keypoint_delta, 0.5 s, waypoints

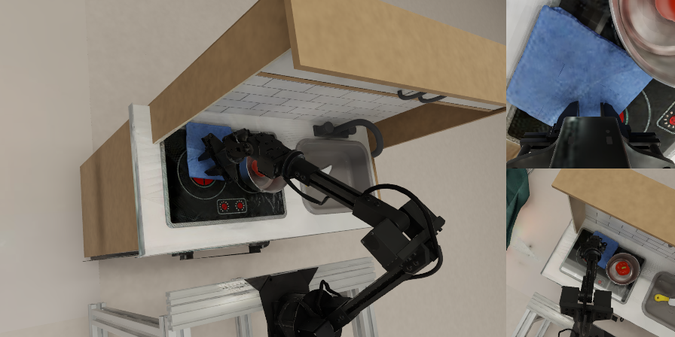R 353 679 208, -1 100 4, 60 4 -80, 22. Camera 700, 54 80 25, 83 -56 0

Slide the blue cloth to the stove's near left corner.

R474506427504500490500498498
